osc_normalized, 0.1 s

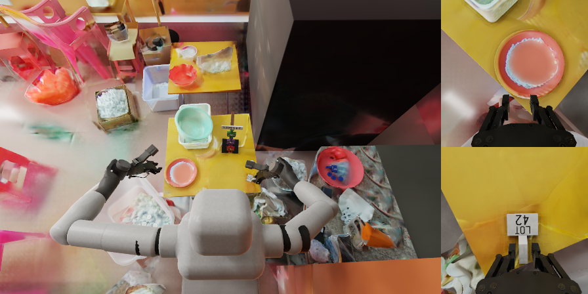R 406 -221 23, 12 32 -94, 93 -36 0, 23. L 425 336 206, 40 -41 -82, -72 -70 0, 30. Camera -83 4 1414, 46 -1 -89, -2 -100 0

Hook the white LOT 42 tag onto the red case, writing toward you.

[0.003, -0.001, 0.002, 0.000, 0.000, 0.000, 0.48, 0.000, 0.000, 0.000, 0.000, 0.000, 0.000, 0.18]
